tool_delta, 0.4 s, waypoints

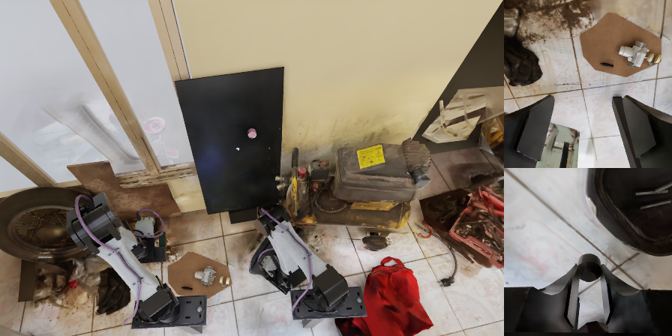R 97 1361 291, -26 95 15, 57 3 82, 26. L -397 1119 345, -1 92 40, 100 -1 5, 86. Camera 1443, -2 84 54, 100 2 0

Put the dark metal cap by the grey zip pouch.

R558470511497504499474 L500500500500500500501
